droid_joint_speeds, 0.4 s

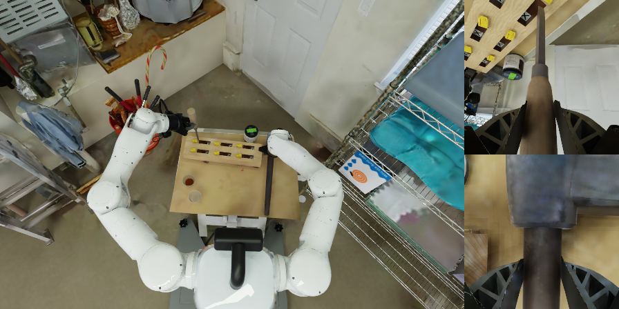R joints -3 -65 -29 -57 146 37 -38, 590 -190 21, 27 -2 -96, -8 -100 0, 33. L joints 4 -39 0 -62 116 -26 48, 621 200 244, 45 -65 -62, 80 60 -5, 29. Camera -31 25 1220, 45 -1 -89, 3 -100 2

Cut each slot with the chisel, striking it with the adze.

[0.12, 0.06, 0.01, -0.12, 0.09, 0.03, -0.10, 0.48, 0.13, 0.14, -0.27, -0.52, -0.94, -0.96, -1.03, 1.00]
